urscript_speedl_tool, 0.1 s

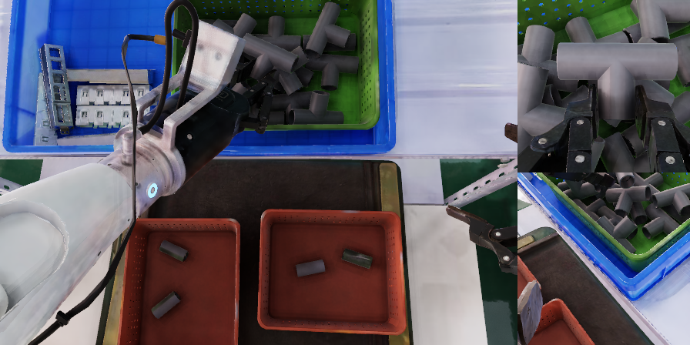R 184 405 114, -68 48 55, 63 0 78, 93. L -28 508 279, 39 58 71, 88 0 -48, 23. Camera 896, -6 96 27, 100 6 0

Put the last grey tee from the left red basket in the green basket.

speedl(in_tool([0.000, 0.000, 0.000, 0.00, 0.00, 0.00]), a=5) # right
rq_move(1) # right
speedl(in_tool([-0.011, -0.004, 0.008, 0.04, -0.01, 0.02]), a=5) # left
rq_move(139) # left
